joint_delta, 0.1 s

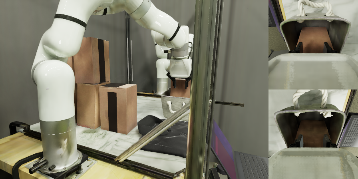R joints 44 -23 -32 -12 44 47, -241 -233 185, -2 24 -97, -100 -4 1, 50. L joints -25 19 -79 10 43 -34, -249 -41 183, 0 -31 -95, 100 3 -1, 51. Camera -413 853 330, 44 -88 -19, -90 -44 0

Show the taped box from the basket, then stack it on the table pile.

R498508505498490502501 L501505503501494499499
